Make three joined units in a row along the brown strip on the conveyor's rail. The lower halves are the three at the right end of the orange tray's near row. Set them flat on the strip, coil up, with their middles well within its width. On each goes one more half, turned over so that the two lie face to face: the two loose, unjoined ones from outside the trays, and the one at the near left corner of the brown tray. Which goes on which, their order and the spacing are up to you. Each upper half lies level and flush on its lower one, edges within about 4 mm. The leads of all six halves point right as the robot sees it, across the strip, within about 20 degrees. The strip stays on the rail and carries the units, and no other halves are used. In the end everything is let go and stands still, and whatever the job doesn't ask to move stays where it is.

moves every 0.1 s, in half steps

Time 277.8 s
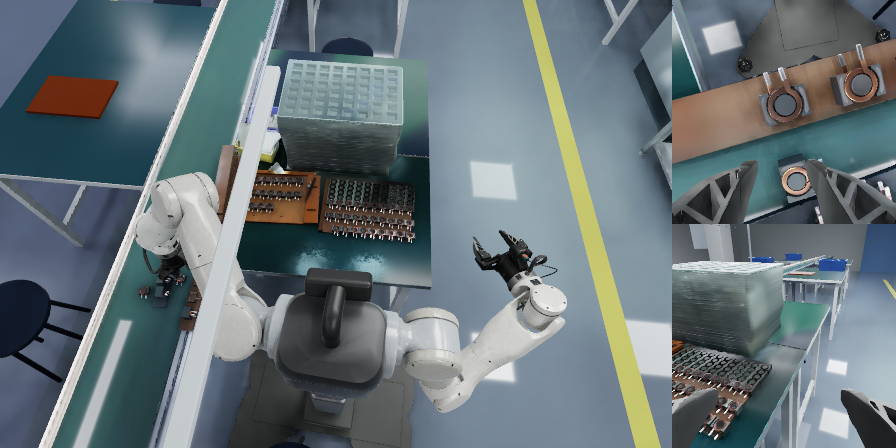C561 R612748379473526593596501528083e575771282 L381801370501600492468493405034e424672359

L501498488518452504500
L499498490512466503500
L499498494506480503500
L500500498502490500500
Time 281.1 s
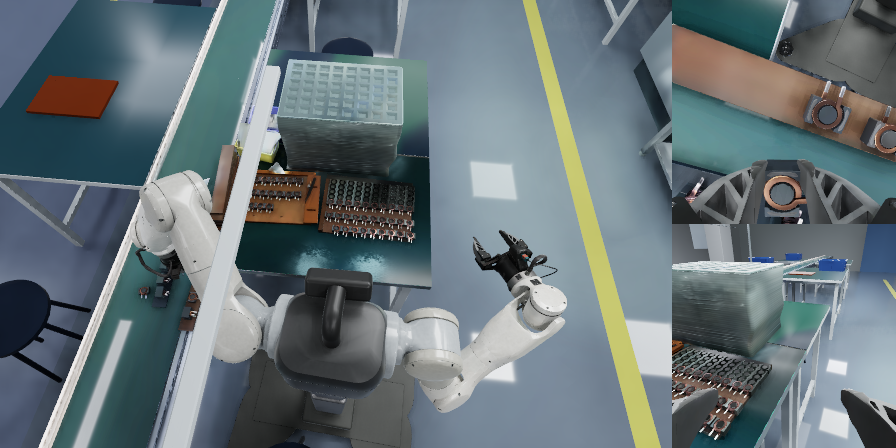C561 R612748379473526593596501528083e575771282 L382796374500600500531500405021e423666354

L535492534500438500490
L539492538500442498490
L545494551502458500490e501490492
L551496557502476500490e504494498
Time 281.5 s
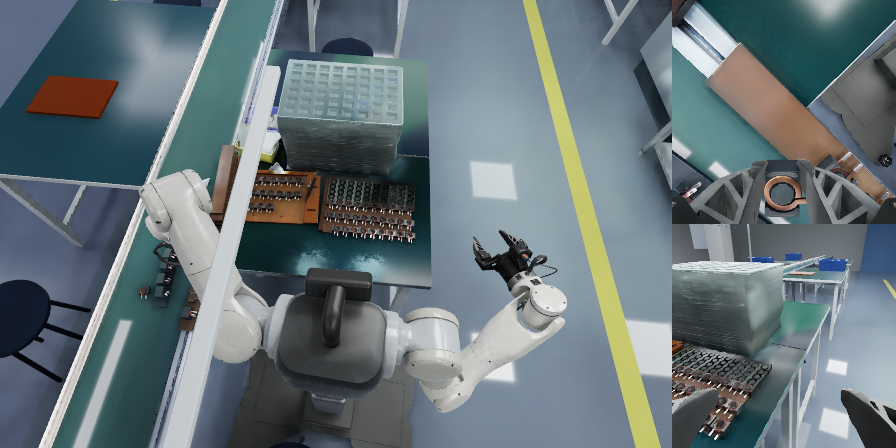C561 R612748379473526593596501528083e575771282 L391795382500600500565500424021e424665354

L540514544504488498490
L518534524502496502490
L505544507
L500544504
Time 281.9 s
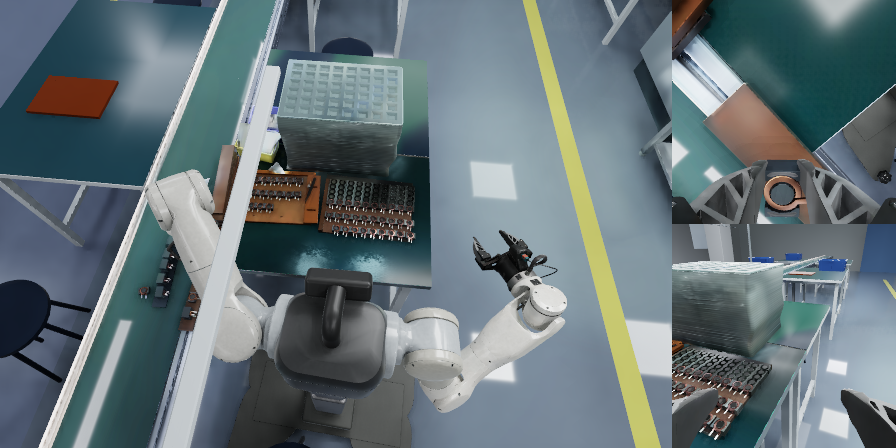C561 R612748379473526593596501528083e575771282 L395802386499600501567501426021e424669357

L498530502
L500516502e486512501
L500504504502500498514e488504497
L498500504500500500514
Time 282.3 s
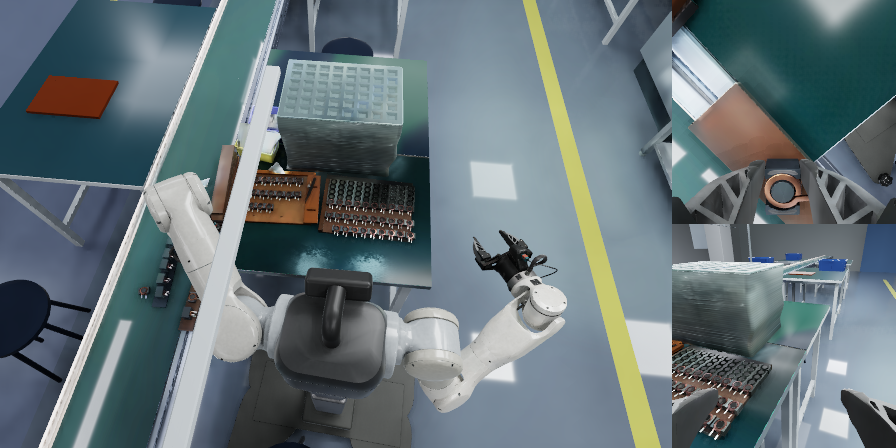C561 R612748379473526593596501528083e575771282 L395806386500600501568501426028e422672358

L498498504500500500510
hold
hold
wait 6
L500484502
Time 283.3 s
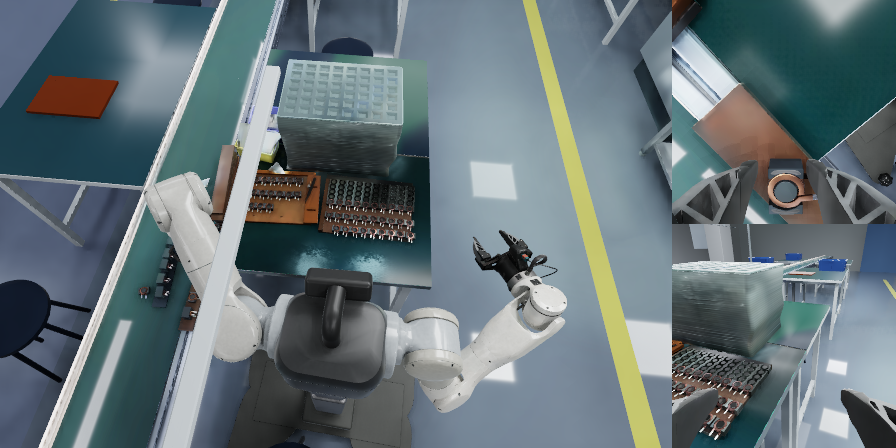C561 R612748379473526593596501528083e575771282 L395805387500600501568501426034e422671357

L500470500
L496454496504500496500
L493444489509500491500
L486458483525500474500
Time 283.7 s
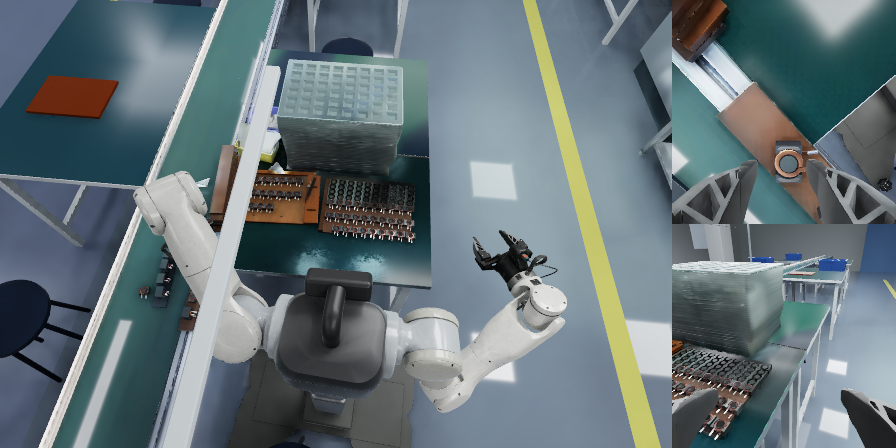C561 R612748379473526593596501528083e575771282 L394795386507599508567502426034e419665350

L478478474536500459500e400496412
L470492461541498452500e381526400
L469492471547498448500
L468508473538498457500
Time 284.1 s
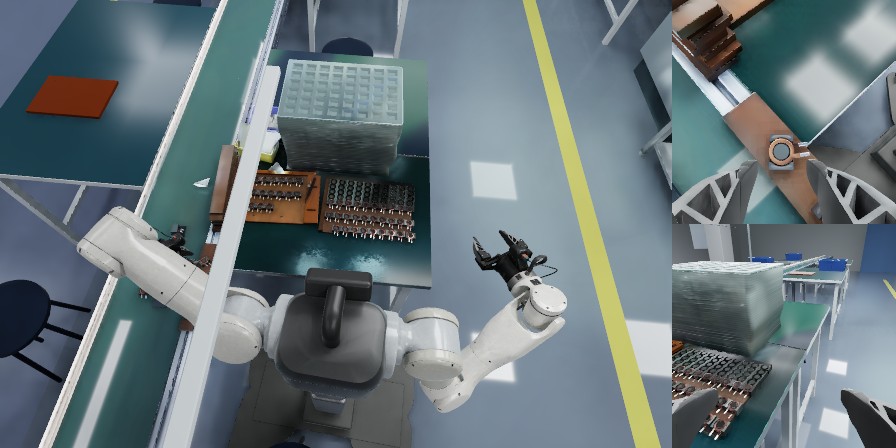C561 R612748379473526593596501528083e575771282 L389793380541583537568500426034e398671332

L470520479531498469500
L481526490518500484500
L488530497507498495500
L498514504e486522481
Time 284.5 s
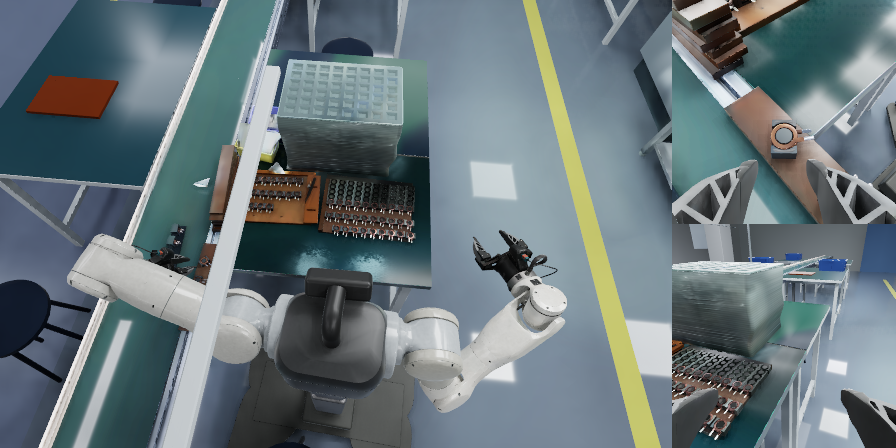C561 R612748379473526593596501528083e575771282 L386798377550573547568500427034e389682325

L500506500e491508485
L498498504
hold
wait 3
L506514505
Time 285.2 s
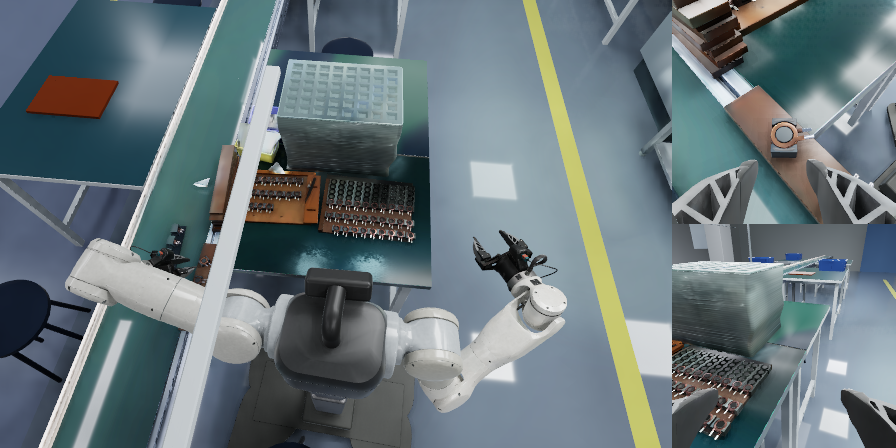C561 R612748379473526593596501528083e575771282 L386799378549573547568501427034e388684323

L511528509
L519534516
L522534522
L516522518
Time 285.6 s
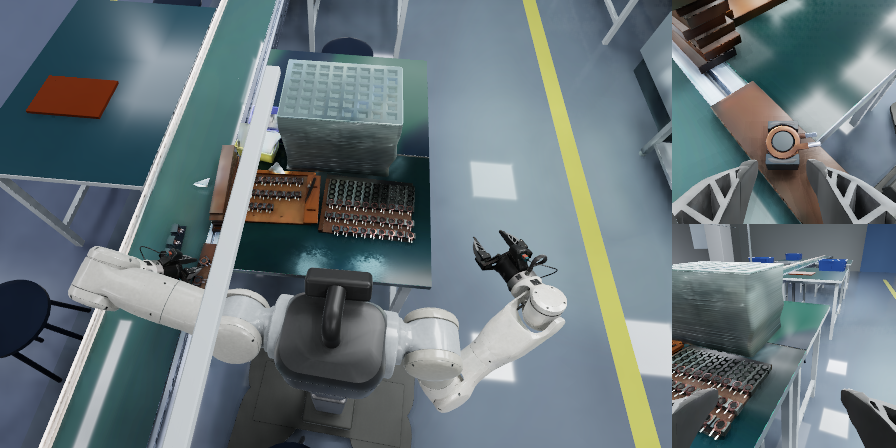C561 R612748379473526593596501528083e575771282 L390806381550573547568500427034e386689322

L509510509
L504504504500498500476
L502502502500498500476
L502500500500500500487
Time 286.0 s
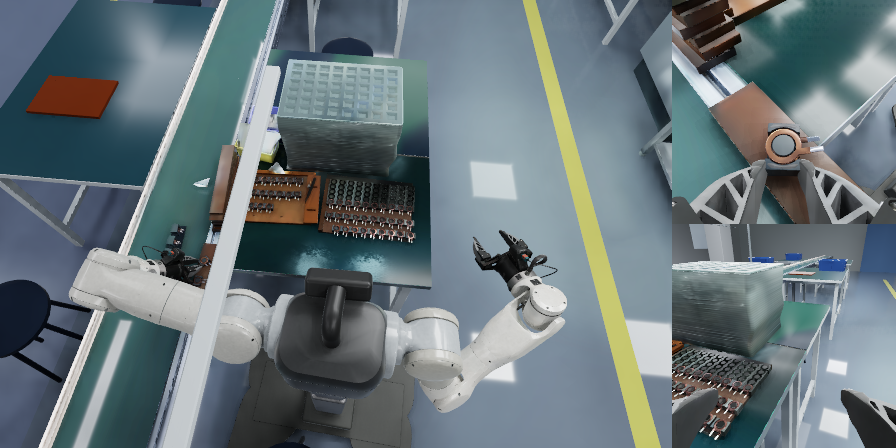C561 R612748379473526593596501528083e575771282 L390807382549573547569501427021e386690322

L502500500500500500490
L502500500500500500490
L500500500500500500490
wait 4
L500490500496500502490
L502482500493500505490
L502478502480502522490
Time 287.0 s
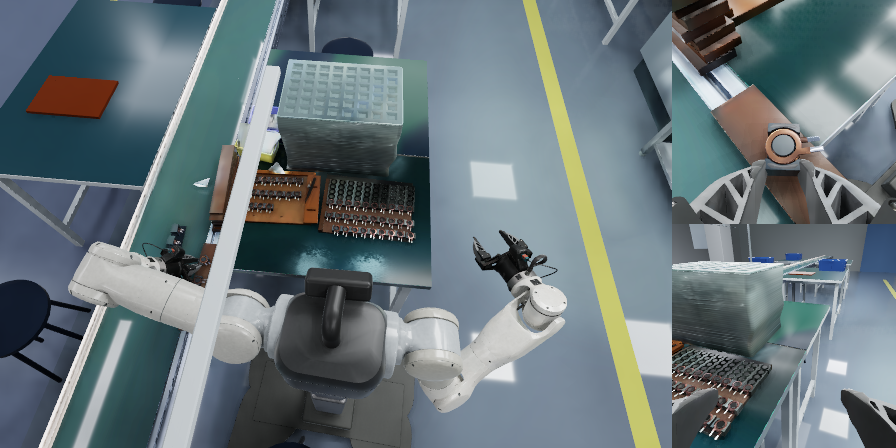C561 R612748379473526593596501528083e575771282 L390805381545578543569500428021e389685325

L502480502466500537490
L509474507460502544490
L512478501455502546490
L514480505455502546490
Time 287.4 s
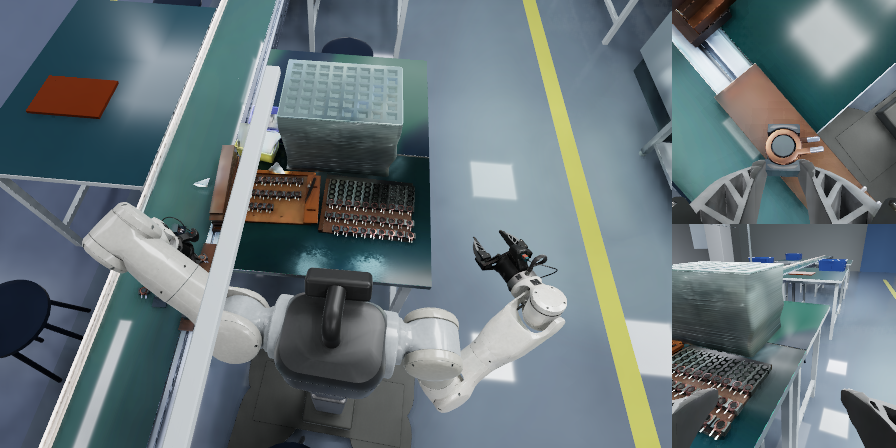C561 R612748379473526593596501528083e575771282 L390800382514598515569501428021e402669338

L512486503455502546490
L510490503455502548490
L508494505455502548490e582520584
L507498509455502548490e586544585
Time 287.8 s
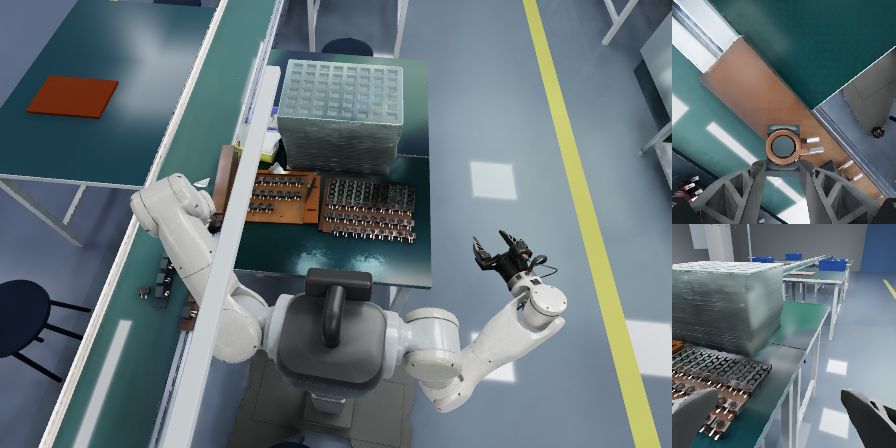C561 R612748379473526593596501528083e575771282 L391798382478596480568501427021e421670355

L507500513455500548490
L507502515460502544490
L505502515462502543490
L501506510475500530490
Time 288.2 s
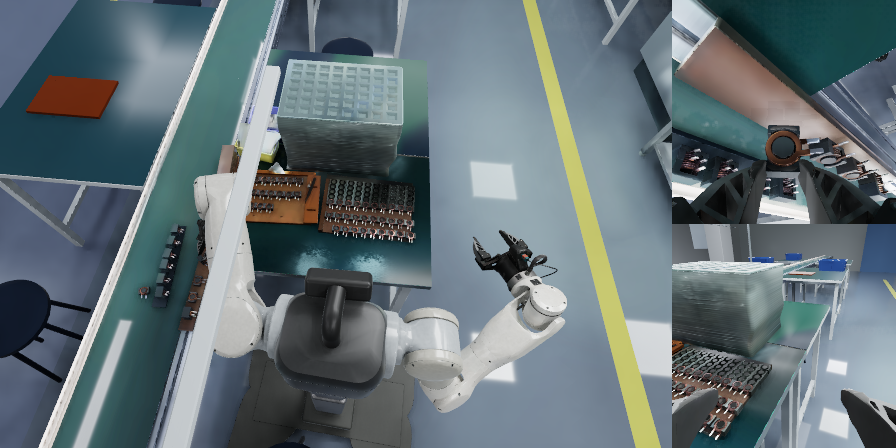C561 R612748379473526593596501528083e575771282 L393798383451574454568499427021e441685370

L499514512488502517490
L495510508495500510490e531534511
L497508506e525520506
L496502504500500500514
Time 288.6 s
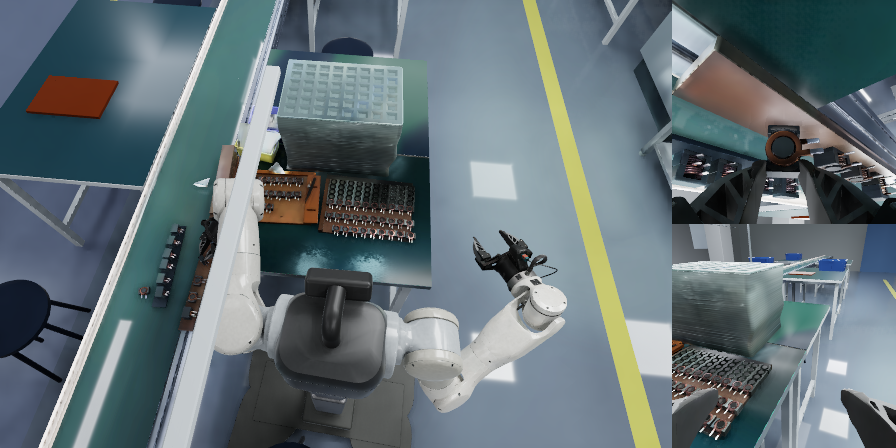C561 R612748379473526593596501528083e575771282 L393801384447569451568500427022e447693373

L498498502500500500514
L498498502500500500510
L498498502
L498498504
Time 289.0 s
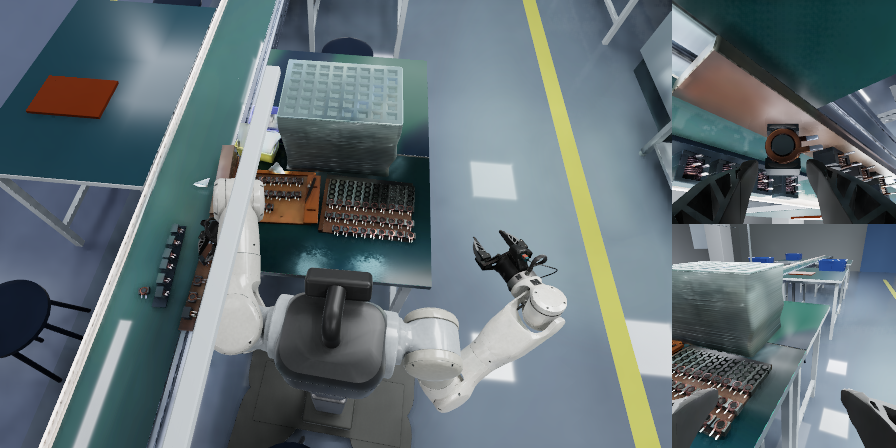C561 R612748379473526593596501528083e575771282 L392801384447570451568500427033e447693373

hold
hold
L500500500505500494500
L500500500511500491500
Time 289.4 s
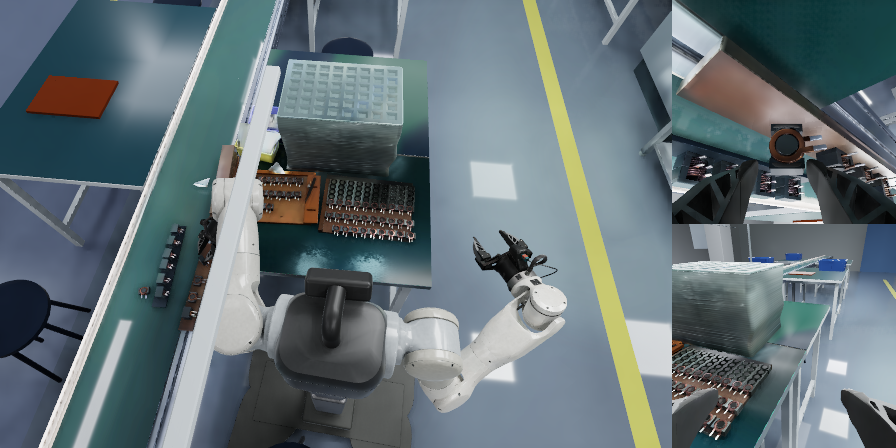C561 R612748379473526593596501528083e575771282 L392800385448572453568501426033e444690371

L500498498522500478500
L504500496530500465500
L503498492536498457500
L505500492541498454500
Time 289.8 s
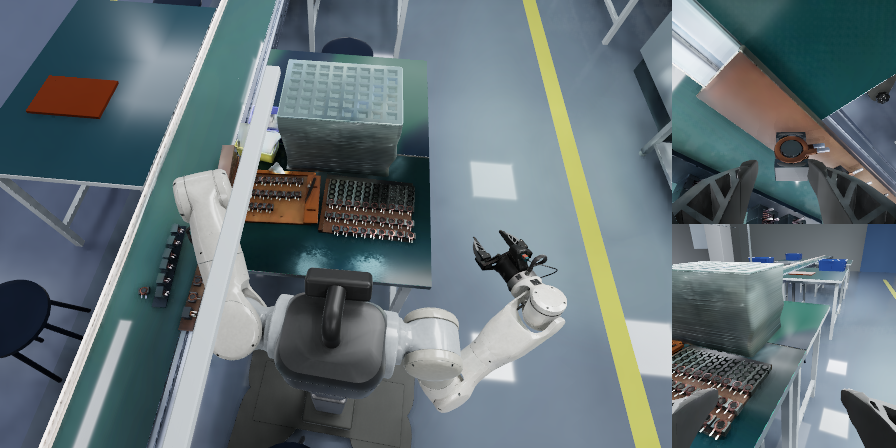C561 R612748379473526593596501528083e575771282 L392801385470592474567501426033e430676363

L503500490541498452500
L503500492543498452500
L501500494543498452500
L501500494543498452500
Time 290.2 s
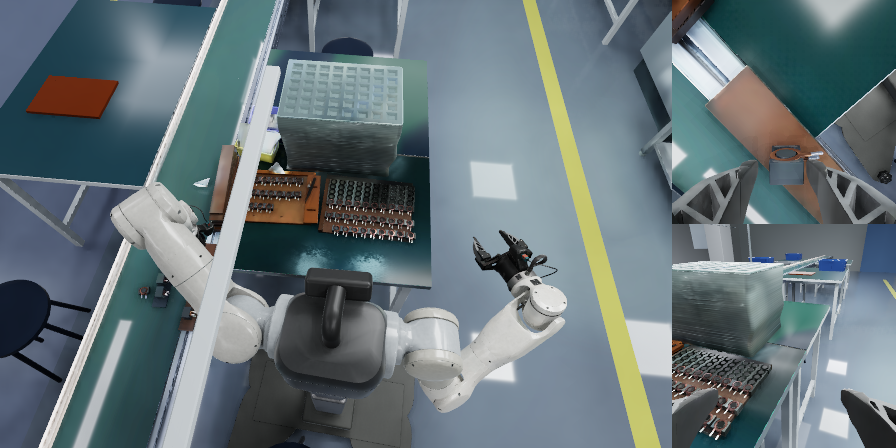C561 R612748379473526593596501528083e575771282 L392801385506600506567500426033e409669345

L498502496543498454500
L498504498543498454500
L496504500543498454500e422562416
L494504499543498454500e427580421
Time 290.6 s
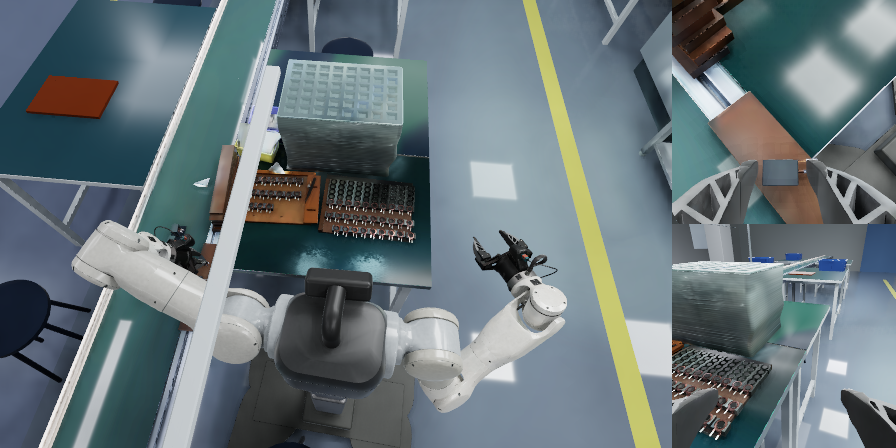C561 R612748379473526593596501528083e575771282 L393802384540584536567500426033e392678328

L494504501538498457500
L488504501534500465500
L488500503524498476500
L490502503515498487500
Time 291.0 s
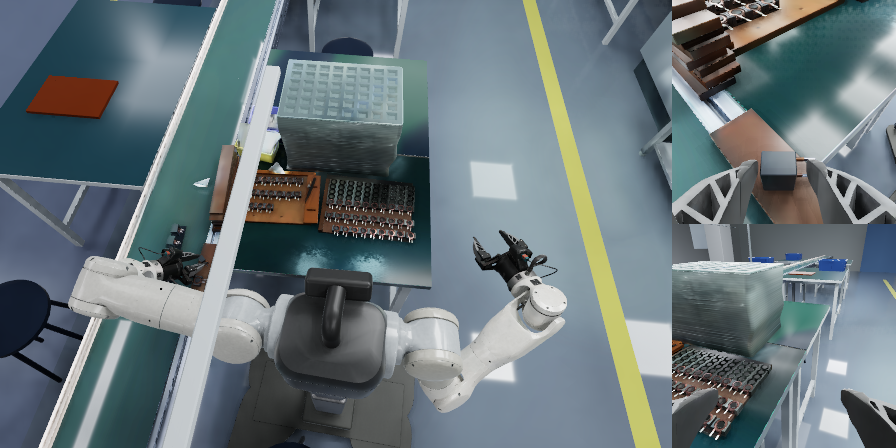C561 R612748379473526593596501528083e575771282 L392802383557564552567500426033e384693319

L495498506509500495500
L498498504
L499496506
L500498504
L500498504
L500498504
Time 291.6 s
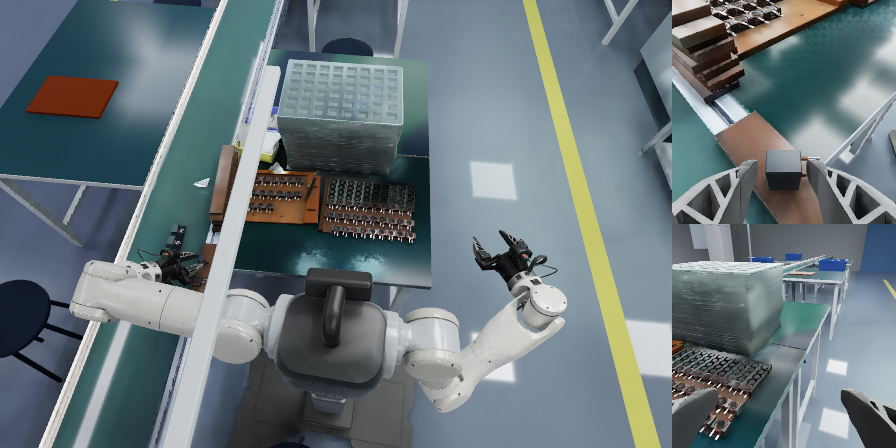C561 R612748379473526593596501528083e575771282 L392802384558562553567500426033e384695318

hold
hold
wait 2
L500500500500500500476
L500500500500500500476
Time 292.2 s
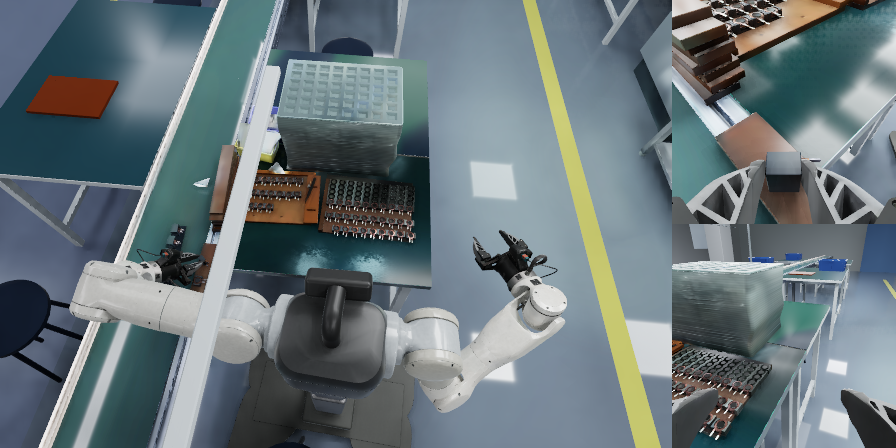C561 R612748379473526593596501528083e575771282 L392802384558561553567500426022e384695318

L500500500500500500487
L500500500500500500490
L500500500500500500490
L500500500500500500490
L500486500
L500474500
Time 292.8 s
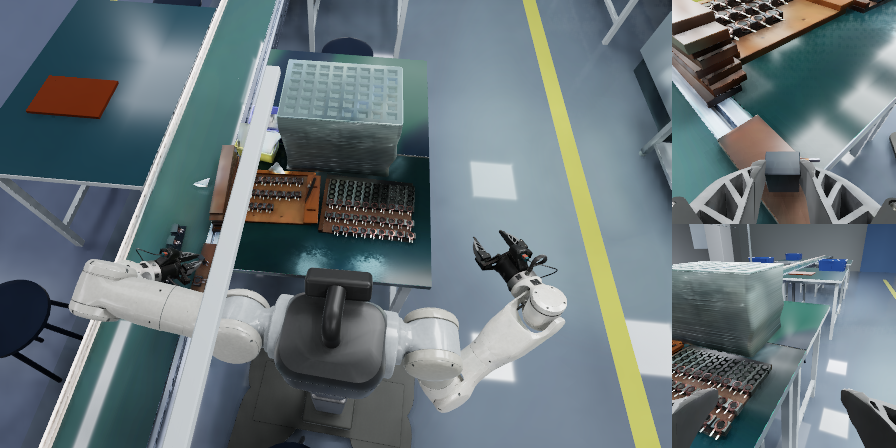C561 R612748379473526593596501528083e575771282 L392800384558561554568501426021e385692318

L500456496494498503490
L503448490487496505490
L502462480473490513490
L501486464456482520490
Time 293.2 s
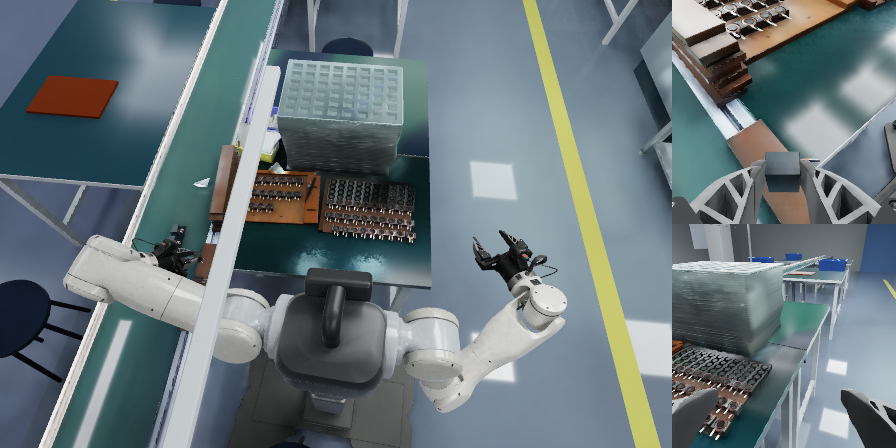C561 R612748379473526593596501528083e575771282 L391792382549573547573495432021e391677324

L502496458448480523490e554418527
L503504452443478525490e553434531
L504502460445478527490
L504504456443480527490
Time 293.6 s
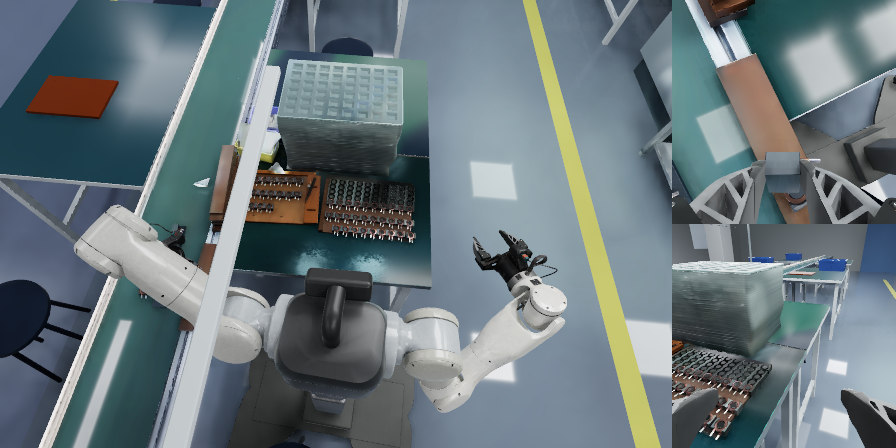C561 R612748379473526593596501528083e575771282 L390792373527595518585485450021e403664332

L502504454443480527490
L500504458443480527490
L500504458443478527490
L496502459445478529490e540526564
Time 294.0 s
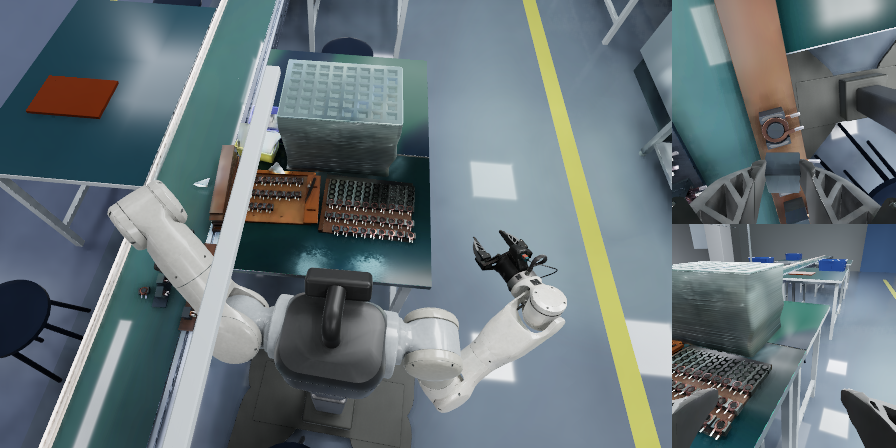C561 R612748379473526593596501528083e575771282 L390793363508597479595487473021e414664346

L496500459445480529490e538542566
L494500461443480527490
L495514469452484521490
L494528477464486521490
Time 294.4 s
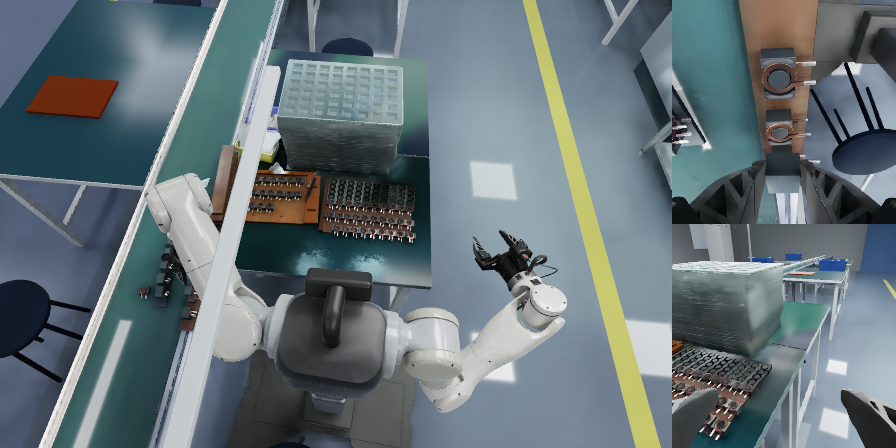C561 R612748379473526593596501528083e575771282 L390794355497583444599497490021e422675359

L495530485479492512490e543564550
L496530496491498505490e543548538
L492516497
L494504497
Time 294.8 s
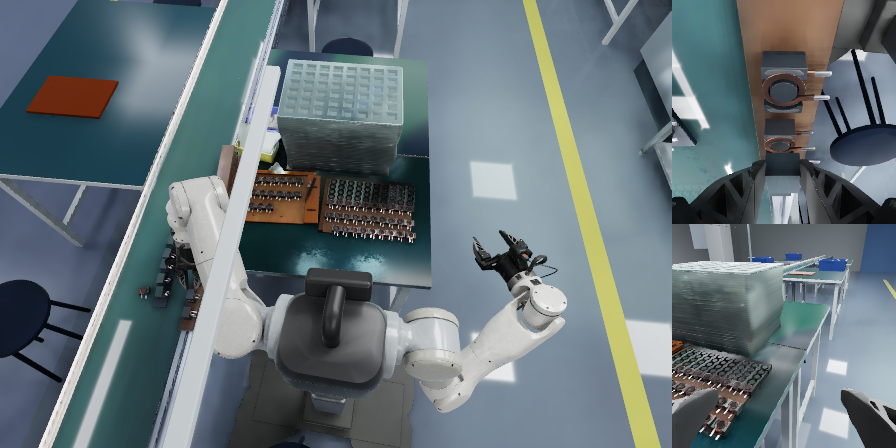C561 R612748379473526593596501528083e575771282 L390799354496579439600500493021e427684366

L496498500
L496498498
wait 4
L498506498502502498490
L498514498504502498490
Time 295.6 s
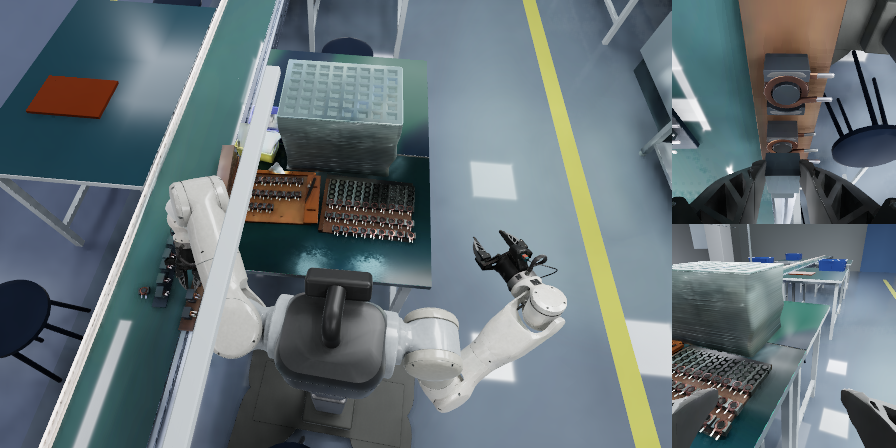C561 R612748379473526593596501528083e575771282 L389799354495580440600500492021e428684366

L498514498e513510507
L500514498504498498490e517512510
L498510500
L498506498
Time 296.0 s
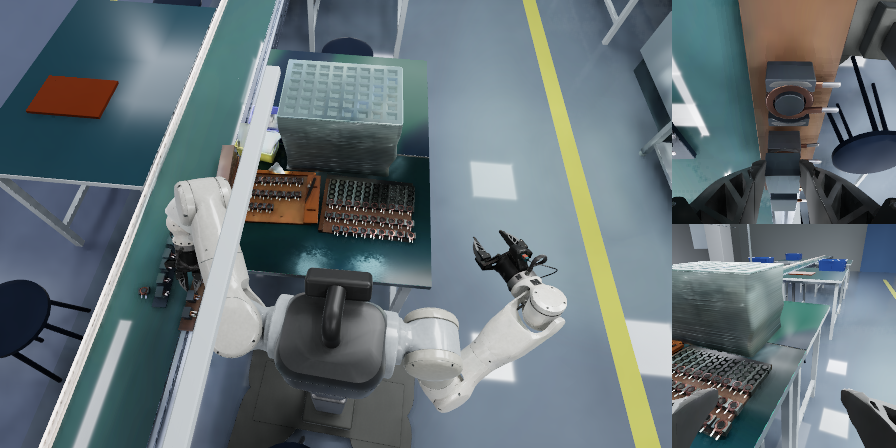C561 R612748379473526593596501528083e575771282 L389802354496581441600500493021e429685367

L500504500500500500514
L500502502500500500514
L502502502500500500510
hold
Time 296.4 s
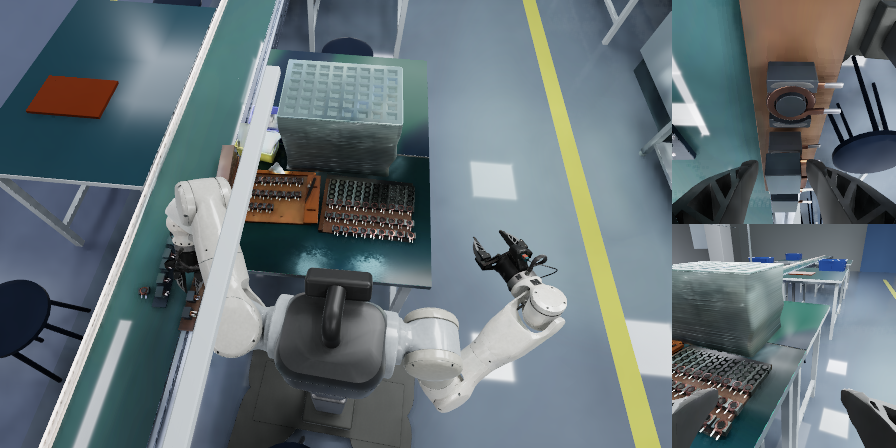C561 R612748379473526593596501528083e575771282 L389802354496581441600500493033e429685367

hold
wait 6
L500486504
L499472508
L489456513504498500510
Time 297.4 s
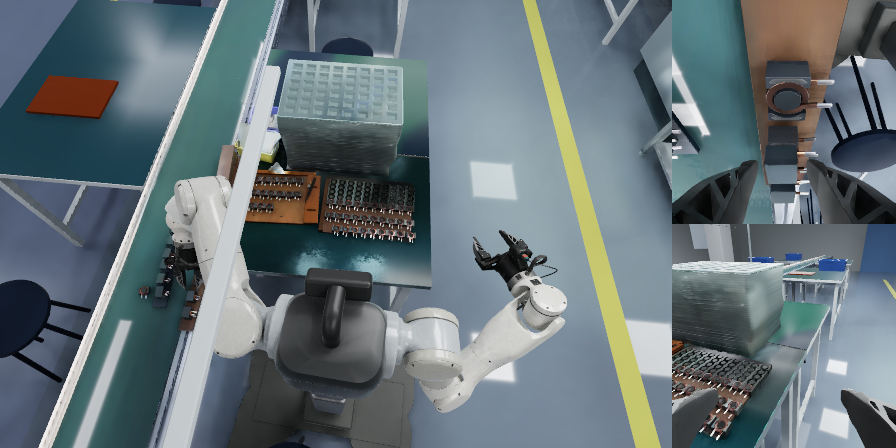C561 R612748379473526593596501528083e575771282 L389798356496581442600500493036e429683366

L479446514508496499510e505462488
L447464509522488496505e472464475
L419486502533482495500
L390496493543476494500
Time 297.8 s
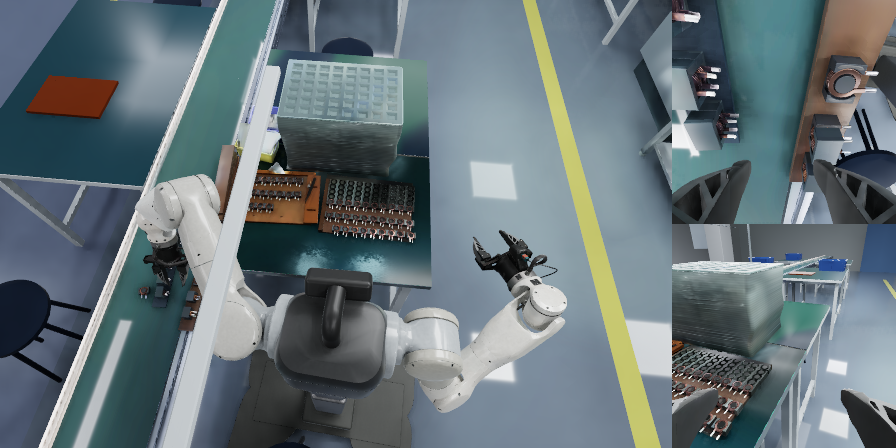C561 R612748379473526593596501528083e575771282 L376793357504591458600497502043e421677359

L377498504551474493500
L375498500549472493500
L383498503549474493500e397514404
L409510503537480495500e419526418
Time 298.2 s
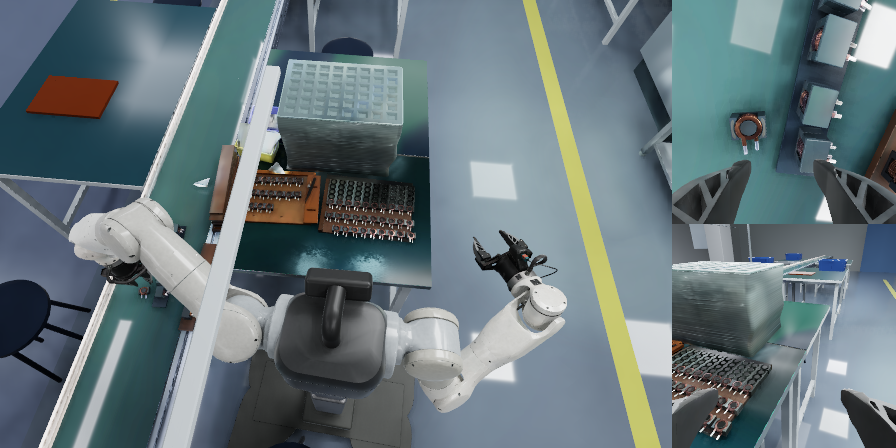C561 R612748379473526593596501528083e575771282 L352794357514599493597488519043e401678343

L434522502526486497500
L465526507516494498500
L486528503506498501500
L498516504
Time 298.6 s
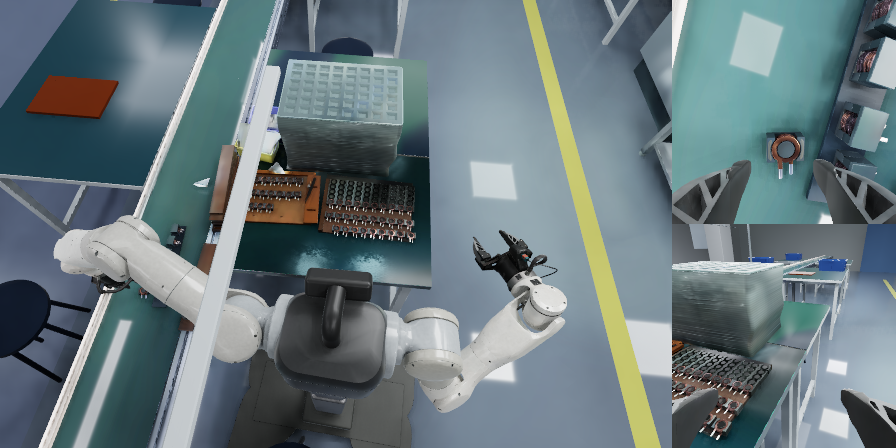C561 R612748379473526593596501528083e575771282 L345798358515599503597485521043e394684337

L500506498
hold
hold
L502512498
L504522498
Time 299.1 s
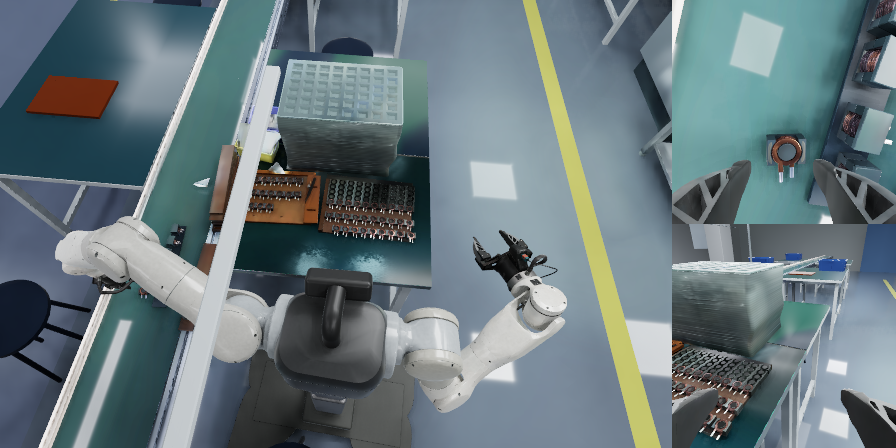C561 R612748379473526593596501528083e575771282 L345800358515599503597485521043e393685337

L506532499
L508538501500502498500
L508536499
L504532498500502500500
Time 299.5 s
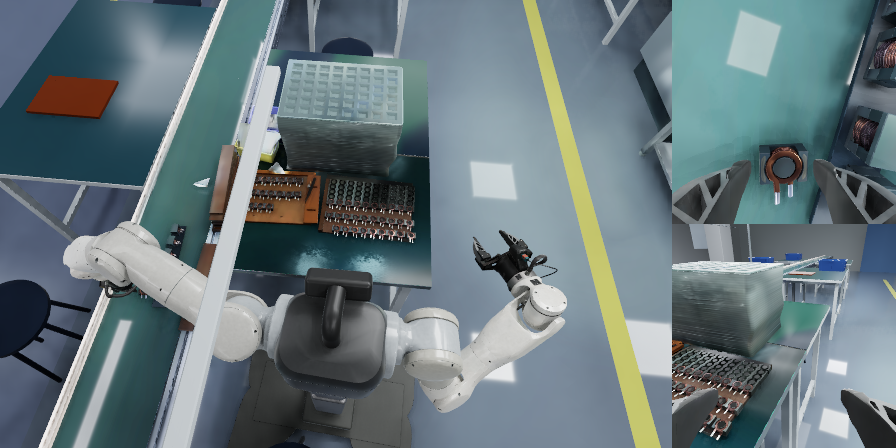C561 R612748379473526593596501528083e575771282 L347807358515599503597484521043e392690336

L504522498
L502512498
L500506498500502500476
L498502498500502500476
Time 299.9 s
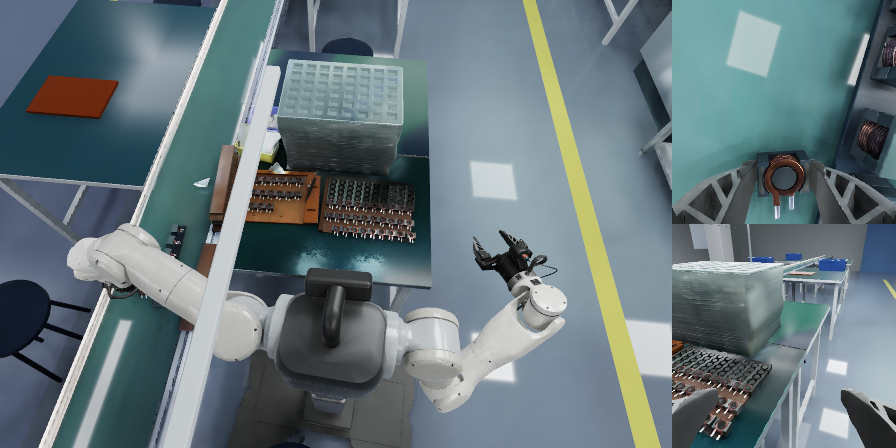C561 R612748379473526593596501528083e575771282 L347810358515599503597484520032e391691336

L500500498500500500487
L500500498500500500489
L500500498500500500489
L500500498500500500489
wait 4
L500488500
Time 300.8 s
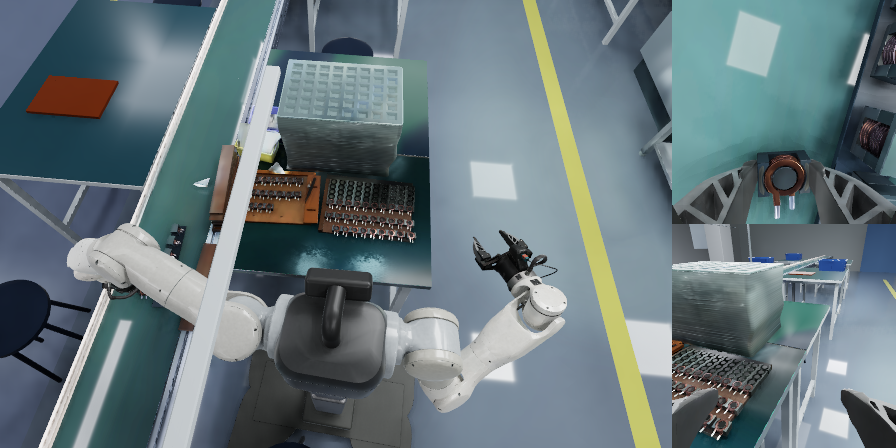C561 R612748379473526593596501528083e575771282 L347809358515599503597484520031e392690336

L500474500
L505450507500504500490
L509436509500506500490
L530452521502518502490
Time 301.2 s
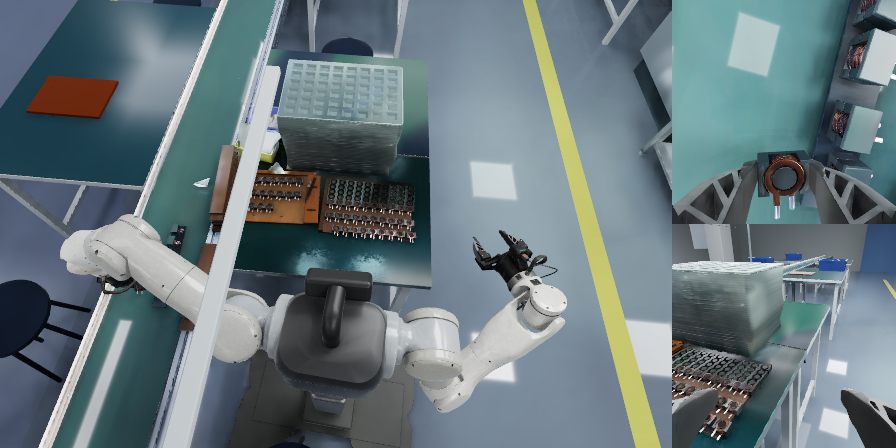C561 R612748379473526593596501528083e575771282 L349799359514599503598485515031e395683338

L550474527502532502490
L577488540502546504490
L592496549503556506490
L609498559504564502490e544458520
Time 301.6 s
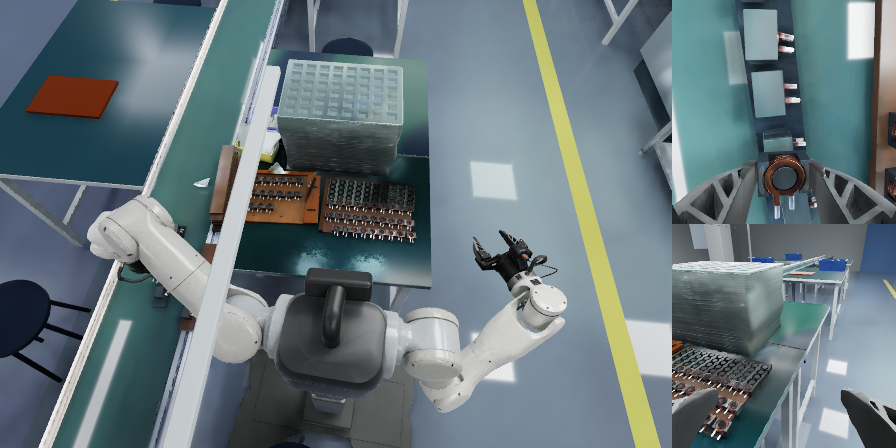C561 R612748379473526593596501528083e575771282 L364797368510599500597490478031e404673344

L609498557502566504490e542464518
L607496560504564504490
L603498556502562504490
L585502540502550504490
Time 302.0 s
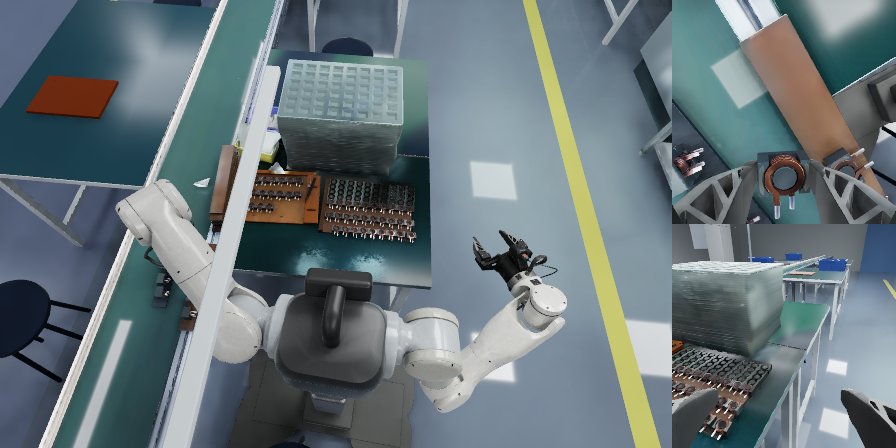C561 R612748379473526593596501528083e575771282 L385796381506600499577495437031e414667349

L567502533502540504490
L541522516500524502490
L523540510500512500490e491526513
L508546501e479534510
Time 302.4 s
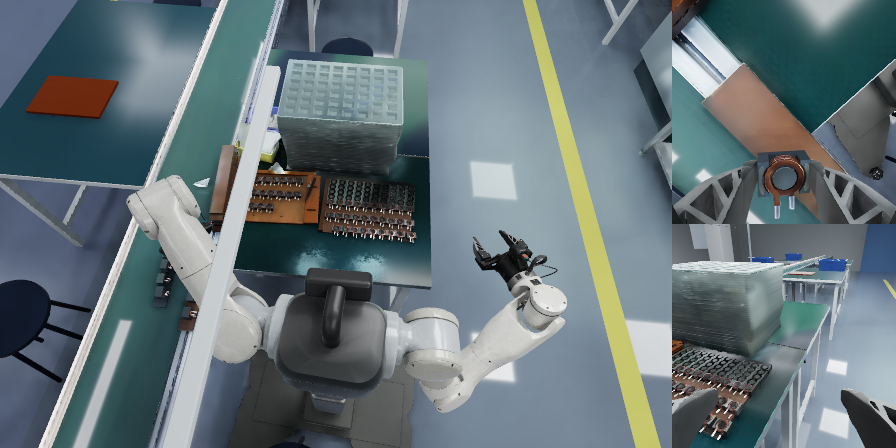C561 R612748379473526593596501528083e575771282 L392801384504600499567496426031e417669352

L502544502
L498530500
L500516500
L502506504500502500516
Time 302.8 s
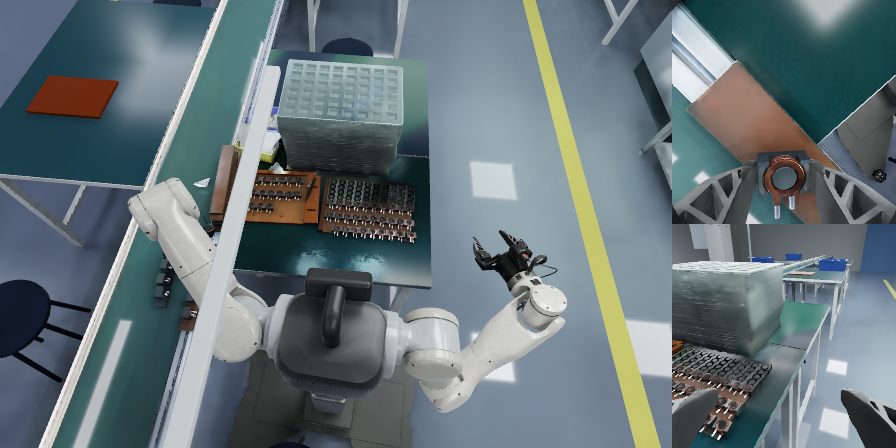C561 R612748379473526593596501528083e575771282 L392806384504600498566496425033e415673354

L502504502500502500516
L502502502500500500510
hold
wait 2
L500500500505500494500
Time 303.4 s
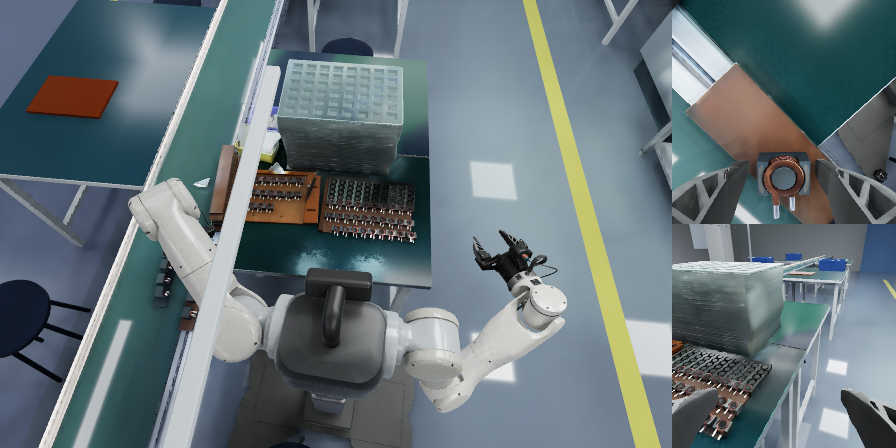C561 R612748379473526593596501528083e575771282 L393807385505600499566496425045e414673353

L500500500511500489500
L498500498524498476500
L500502498534498465500
L497502494540496458500
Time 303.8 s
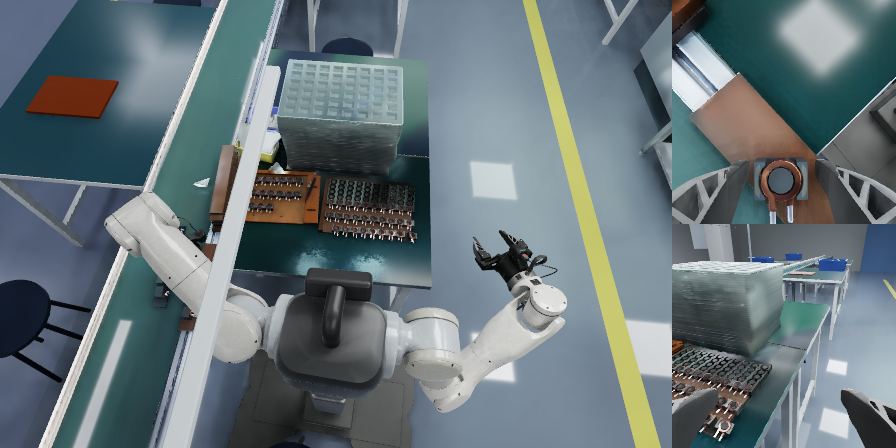C561 R612748379473526593596501528083e575771282 L393807385526595520566498425045e403677344

L498500502547496454500e408554409
L496500496542496458500e420566412
L496498502538496461500
L494498503527498474500
